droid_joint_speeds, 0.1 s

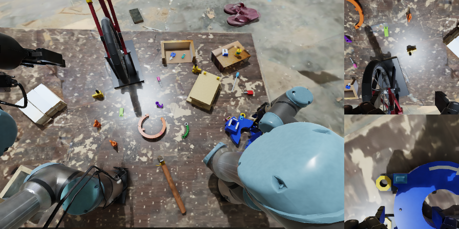R joints 43 -99 145 -136 -90 -108, 308 -441 51, 0 0 -100, -88 48 0, 76. L joints 73 -126 112 -104 -81 -16, 381 373 427, 48 3 -88, -3 100 1, 87. Camera 82 12 780, 36 -3 -93, -1 -100 2

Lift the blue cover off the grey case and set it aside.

[0.00, 0.09, 0.03, -0.12, 0.00, 0.00, 0.13, 0.00, 0.00, 0.00, 0.00, 0.00, 0.00, 0.00]
